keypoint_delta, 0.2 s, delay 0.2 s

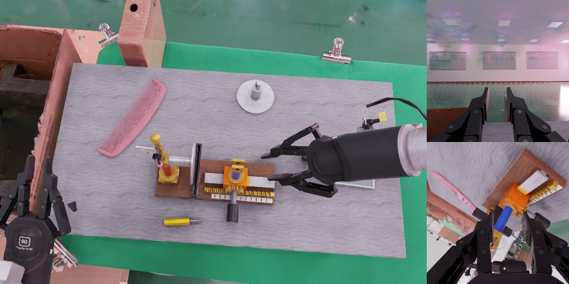R 102 720 212, -70 70 11, 31 44 -84, 36. L -277 644 195, 11 -34 93, 99 0 -12, 24. Camera 990, 0 94 34, 100 0 0

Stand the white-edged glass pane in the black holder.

R501496505505511491535524505 L500500500496500501504500499
